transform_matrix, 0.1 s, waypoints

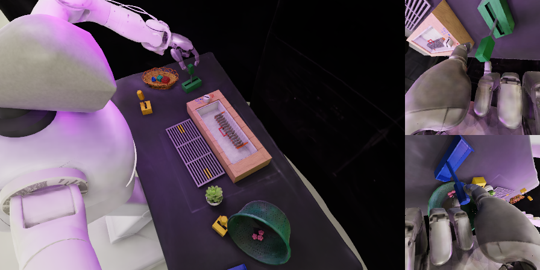R 285 -476 128, 11 27 -96, -98 19 -6, 19, tips -46 -81 197, -43 -108 195, -26 -77 97, -6 -79 92, 12 -86 83. L 544 347 139, 10 -34 -93, 96 27 1, 44, tips -51 70 197, -48 125 197, -27 81 94, -5 83 90, 13 89 80. Camera 208 -429 891, 24 47 -85, 89 -46 0
right matrix: -0.170 -0.979 0.110 0.285 -0.942 0.194 0.275 -0.476 -0.290 -0.057 -0.955 0.128; gripper: 0.019; thumb: -0.046 -0.081 0.197; index: -0.043 -0.108 0.195; middle: -0.026 -0.077 0.097; ring: -0.006 -0.079 0.092; little: 0.012 -0.086 0.083
left matrix: -0.250 0.962 0.105 0.544 0.899 0.271 -0.343 0.347 -0.359 0.008 -0.933 0.139; gripper: 0.044; thumb: -0.051 0.070 0.197; index: -0.048 0.125 0.197; middle: -0.027 0.081 0.094; ring: -0.005 0.083 0.090; little: 0.013 0.089 0.080

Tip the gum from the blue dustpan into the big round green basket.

right matrix: -0.171 -0.979 0.110 0.283 -0.941 0.195 0.275 -0.476 -0.291 -0.057 -0.955 0.116; gripper: 0.000
left matrix: -0.248 0.963 0.106 0.545 0.900 0.269 -0.343 0.347 -0.359 0.010 -0.933 0.160; gripper: 0.046
